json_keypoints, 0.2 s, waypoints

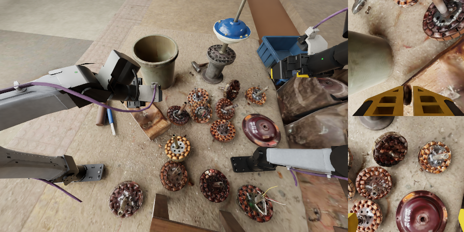R 277 -445 315, 46 -1 -89, 1 -100 1, 93. L 270 75 220, 47 -43 -77, -85 4 -53, 5. Camera -33 -5 617, 45 -5 -89, -5 -100 3
{"right": {"points": [222.2, -443.9, 421.6, 276.4, -388.1, 314.2, 277.9, -501.1, 315.8]}, "left": {"points": [213.8, 127.4, 312.5, 259.3, 75.7, 213.5, 280.3, 74.8, 226.7]}}

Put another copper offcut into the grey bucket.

{"right": {"points": [222.1, -443.8, 421.8, 276.4, -388.0, 314.4, 277.9, -501.0, 316.0]}, "left": {"points": [264.7, 116.2, 355.3, 333.8, 64.7, 271.1, 348.8, 68.0, 283.9]}}
